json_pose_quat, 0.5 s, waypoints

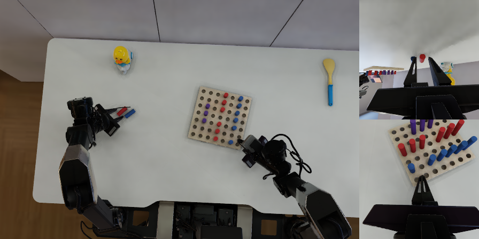R 295 -99 27, 46 62 -64, 81 -59 1, 0. L 362 337 20, 42 -39 -82, 69 73 1, 31. Camera 177 103 1302, 14 1 -99, 7 -100 0
{"right": {"position": [0.295, -0.099, 0.027], "rotation": [0.188, -0.807, -0.411, -0.380], "gripper": 0.000}, "left": {"position": [0.362, 0.337, 0.020], "rotation": [0.283, 0.353, 0.885, -0.110], "gripper": 0.031}}

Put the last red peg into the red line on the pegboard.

{"right": {"rotation": [0.192, -0.805, -0.413, -0.380]}, "left": {"position": [0.361, 0.337, 0.013], "rotation": [0.281, 0.352, 0.886, -0.112], "gripper": 0.000}}
